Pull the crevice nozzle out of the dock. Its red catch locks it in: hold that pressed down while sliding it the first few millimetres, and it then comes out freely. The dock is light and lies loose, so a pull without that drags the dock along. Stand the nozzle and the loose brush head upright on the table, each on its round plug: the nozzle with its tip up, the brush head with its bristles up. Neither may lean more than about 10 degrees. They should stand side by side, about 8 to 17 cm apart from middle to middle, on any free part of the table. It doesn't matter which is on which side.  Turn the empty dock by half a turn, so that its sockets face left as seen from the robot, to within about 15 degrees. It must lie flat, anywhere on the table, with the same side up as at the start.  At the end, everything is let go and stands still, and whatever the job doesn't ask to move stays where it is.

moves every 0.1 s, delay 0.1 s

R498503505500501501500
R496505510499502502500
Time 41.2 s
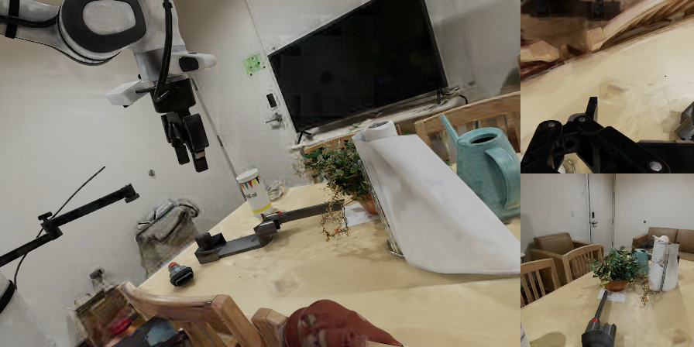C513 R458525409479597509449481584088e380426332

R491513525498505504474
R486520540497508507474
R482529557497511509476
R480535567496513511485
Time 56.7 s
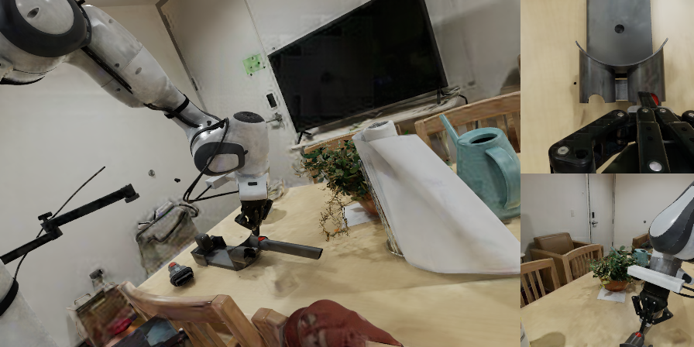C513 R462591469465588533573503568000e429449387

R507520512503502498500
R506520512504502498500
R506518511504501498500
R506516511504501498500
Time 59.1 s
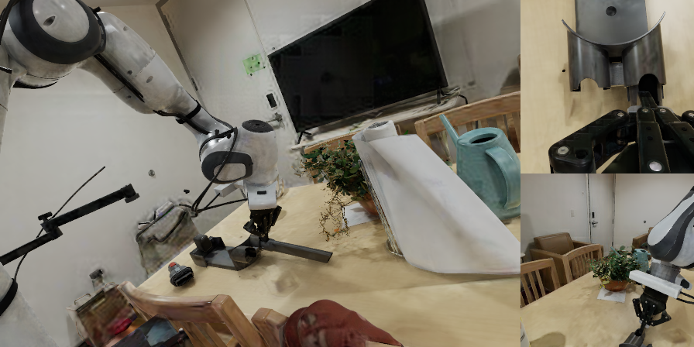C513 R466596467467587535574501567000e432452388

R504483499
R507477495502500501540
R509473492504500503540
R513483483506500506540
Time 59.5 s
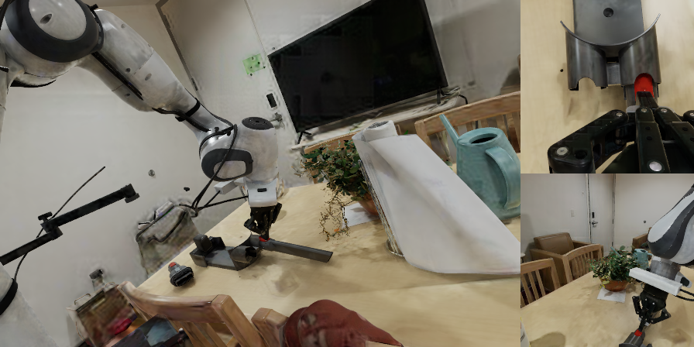C513 R467594467467587536575500567006e432451387

R516494477508500508540
R517505475510500508537
R516511477510500508529
R510520487508499507520
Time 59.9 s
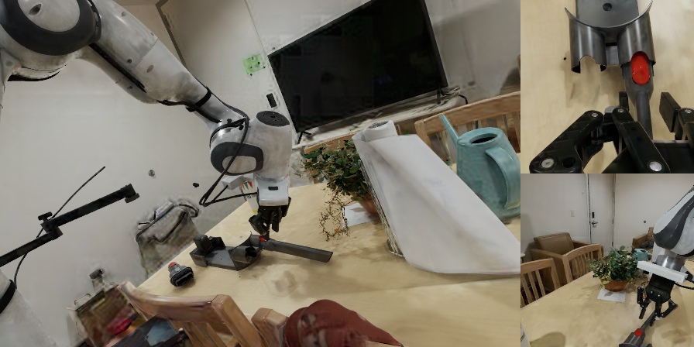C513 R473592461463583542575501566040e436451383

R504525497506499505512
R501529507505499503500
R500531512504499502500
R501527513504500501500
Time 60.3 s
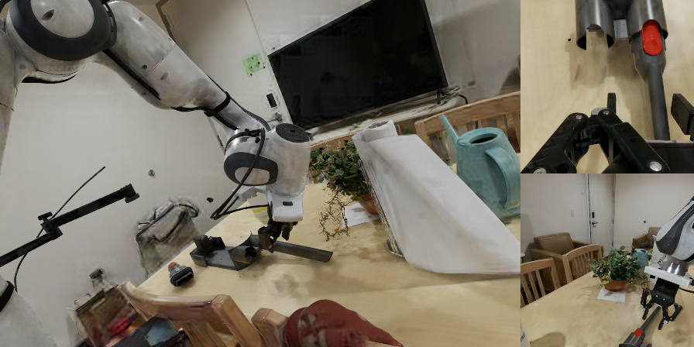C513 R474599456458580544575502567057e441455382

R504523511504500500500
R506515509503501499500
R508509508503501499500
R508504508503501498500
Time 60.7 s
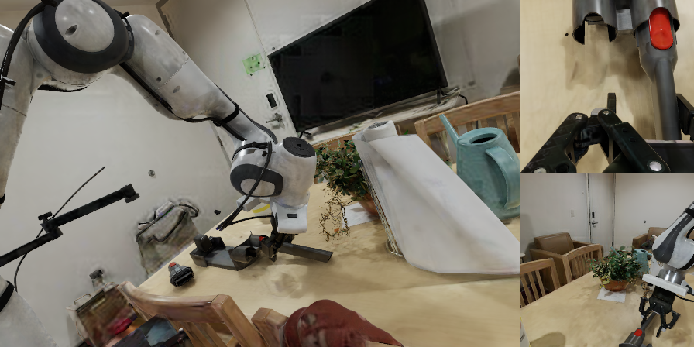C513 R473605457457579544574503567057e444460384

R507502507503501498500
R506501506503501499500
R505502506503501499500
R505502506502501499500
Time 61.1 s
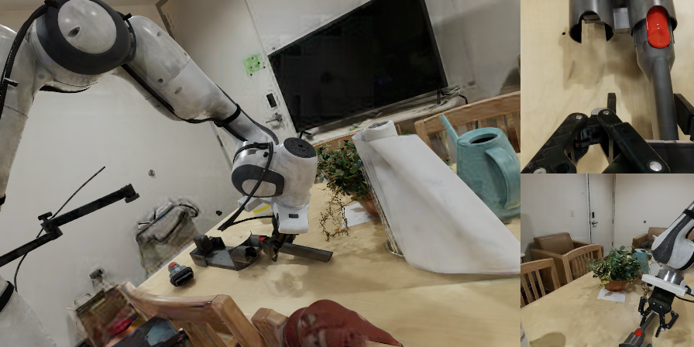C513 R474605458457579544574503567057e444460384

R505502506502501499500
R505502506502501499500
R505502505
R504502505
R504503504
R503502503
R503502502
R503501503
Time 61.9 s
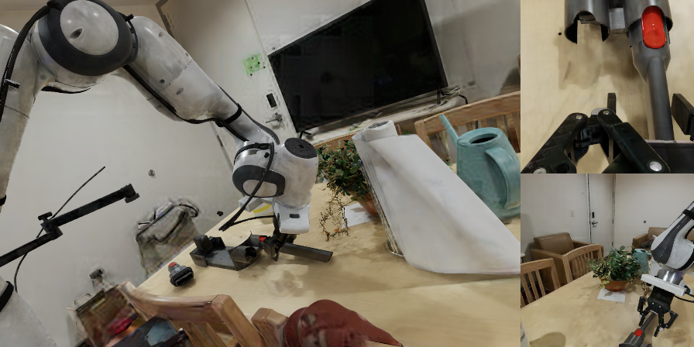C513 R474606459457578545574502567057e445461384

R502501502
R502501502
R502501502
R502501502
R502501502
R502501502
R502501501
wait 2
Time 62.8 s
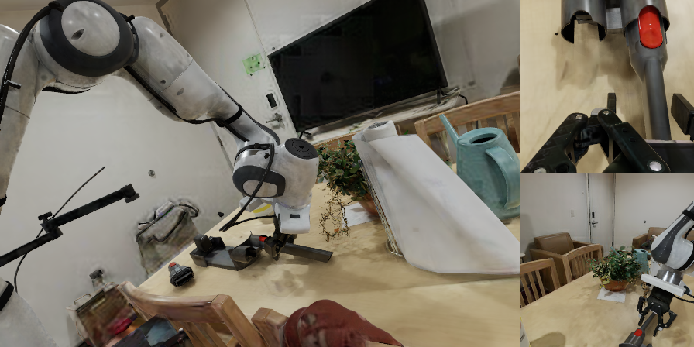C513 R475606459458578546574501567057e445461384

hold
hold
hold
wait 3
R501500502500500500474
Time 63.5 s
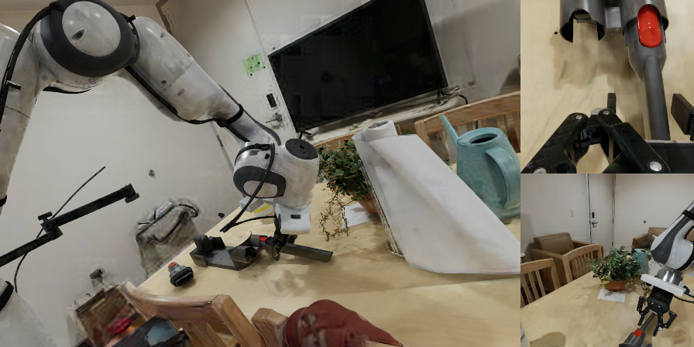C513 R475606459458578546574501567057e445461384

R503500503500500500474
R503500503500500500460
R501499502500500500460
R500500501500500500464
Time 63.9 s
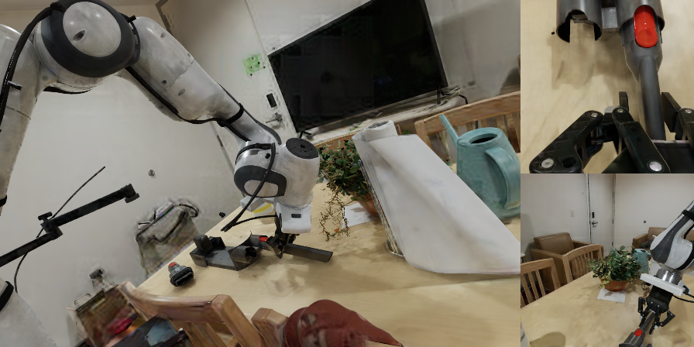C513 R476606460458578546574500567032e445461384

R499500500500500500473
R499500500500500500482
R499500500500500500483
R499500500500500500483
